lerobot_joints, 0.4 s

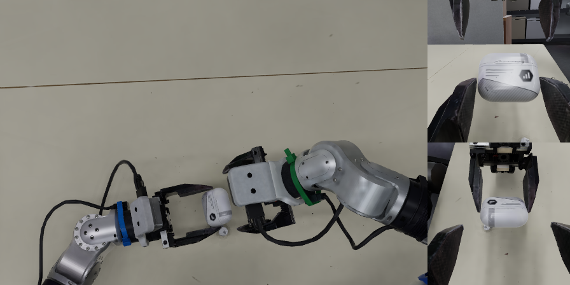R joints -84 -71 66 -27 58 36 49, 226 -21 157, -9 66 -75, 98 20 6, 76. L joints -12 44 -31 -8 -42 -16 -51, 221 18 116, 17 -98 4, -98 -17 -5, 54. Camera 81 17 940, 28 -1 -96, -4 -100 0
{"right_j1.pos": -84.1, "right_j2.pos": -70.6, "right_j3.pos": 66.2, "right_j4.pos": -26.8, "right_j5.pos": 58.3, "right_j6.pos": 36.1, "right_j7.pos": 48.6, "right_grip.pos": 94, "left_j1.pos": -12.1, "left_j2.pos": 44.3, "left_j3.pos": -31.4, "left_j4.pos": -7.9, "left_j5.pos": -41.6, "left_j6.pos": -15.6, "left_j7.pos": -50.5, "left_grip.pos": 66}

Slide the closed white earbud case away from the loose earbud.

{"right_j1.pos": -81.1, "right_j2.pos": -72.8, "right_j3.pos": 68.6, "right_j4.pos": -28.7, "right_j5.pos": 54.0, "right_j6.pos": 35.1, "right_j7.pos": 46.4, "right_grip.pos": 95, "left_j1.pos": -18.8, "left_j2.pos": 52.9, "left_j3.pos": -33.9, "left_j4.pos": -21.6, "left_j5.pos": -39.2, "left_j6.pos": 5.2, "left_j7.pos": -39.5, "left_grip.pos": 15}
